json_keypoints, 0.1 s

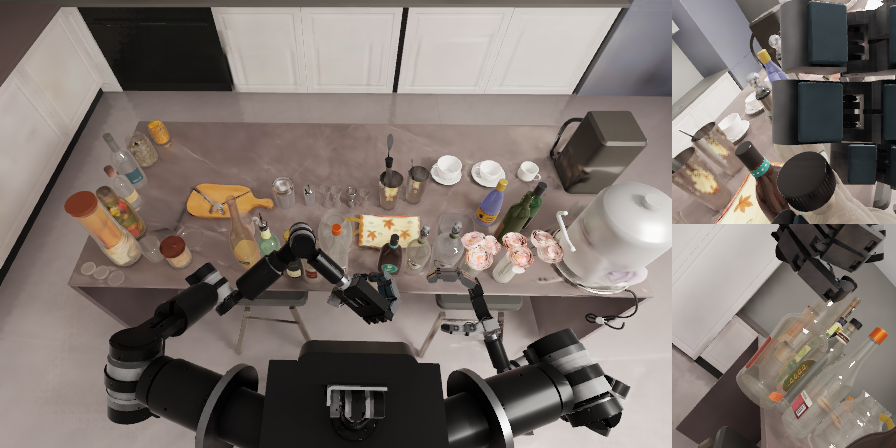R 291 -274 220, -21 94 -26, -98 -21 4, 114, tips -112 -43 143, -161 -173 131, -135 -194 130, -108 -212 122. L 375 -72 267, 93 -29 -23, -31 -95 -5, 0, tips -115 72 125, -106 108 124, -53 85 95, -33 105 90. Camera -153 16 1364, 55 2 -83, 2 -100 -1
{"right": {"points": [317.0, -387.3, 250.8, 356.7, -260.2, 216.8, 225.8, -288.4, 222.8], "thumb": [-111.9, -42.7, 143.3], "index": [-160.9, -173.0, 131.0], "middle": [-134.7, -193.7, 130.3], "ring": [-107.9, -212.1, 121.9]}, "left": {"points": [263.5, -37.0, 294.9, 371.6, -81.6, 266.3, 377.9, -62.6, 267.4], "thumb": [-115.0, 71.9, 125.3], "index": [-105.7, 108.0, 123.6], "middle": [-53.1, 85.1, 95.1], "ring": [-32.7, 104.7, 89.6]}}

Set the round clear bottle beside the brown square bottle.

{"right": {"points": [304.2, -401.7, 251.9, 349.6, -276.5, 218.7, 218.0, -298.6, 223.7], "thumb": [-111.5, -43.5, 143.0], "index": [-160.7, -172.8, 131.1], "middle": [-134.5, -193.6, 130.4], "ring": [-107.8, -211.9, 122.0]}, "left": {"points": [297.4, -55.2, 275.9, 412.7, -75.2, 247.3, 414.7, -55.4, 248.4], "thumb": [-114.3, 71.6, 125.7], "index": [-105.6, 108.1, 124.3], "middle": [-53.1, 85.0, 95.0], "ring": [-32.7, 104.6, 89.5]}}
